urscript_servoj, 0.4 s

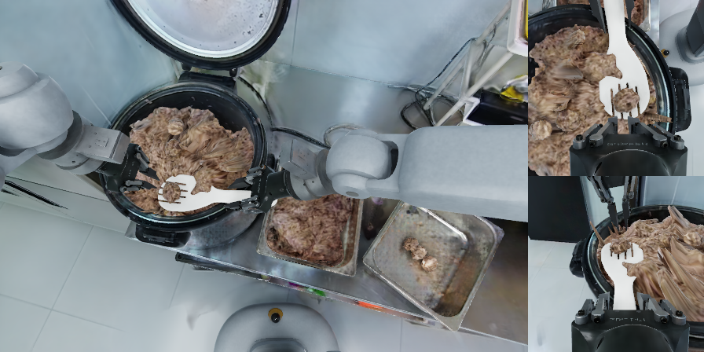R joints -118 -64 78 114 108 -10 -14, 392 120 291, 10 75 -66, 98 -17 -5, 42. L joints 83 49 -38 -106 -54 1 61, 421 275 311, 10 -20 -97, -96 26 -15, 16. Camera 180 52 876, 40 -1 -91, -4 -100 0
servoj([-2.0534, -1.1241, 1.3547, 1.9870, 1.8923, -0.1688, -0.2433]) # right
rq_move(150) # right
servoj([1.4472, 0.8595, -0.6579, -1.8444, -0.9490, 0.0088, 1.0560]) # left
rq_move(215) # left

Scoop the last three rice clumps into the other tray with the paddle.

servoj([-2.0627, -1.1301, 1.3502, 1.9870, 1.8870, -0.1598, -0.2371]) # right
rq_move(148) # right
